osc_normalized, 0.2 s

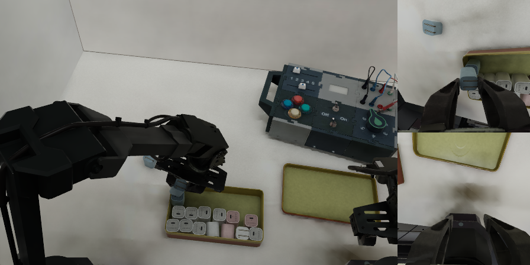R 105 -297 143, 0 0 -100, 1 -100 0, 52. L 244 88 90, 5 33 -94, -23 -91 -33, 29. Camera -110 44 820, 57 0 -82, 0 -100 0

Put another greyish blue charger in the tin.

[0.000, 0.000, 0.000, 0.000, 0.000, 0.000, -0.56, -0.014, -0.058, -0.007, 0.023, -0.006, 0.033, 0.56]
